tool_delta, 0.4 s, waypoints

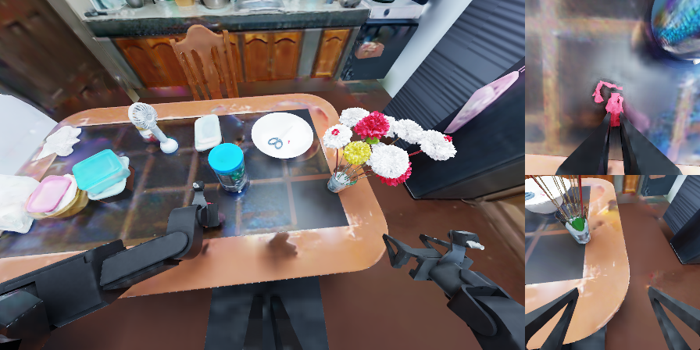R 391 432 50, 1 62 79, 100 0 -1, 99. L -185 519 136, -4 95 30, 99 0 15, 13. Base. Camera 533, 0 87 50, 100 0 0

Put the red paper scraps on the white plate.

R500500500500500500500 L502499498500501501487
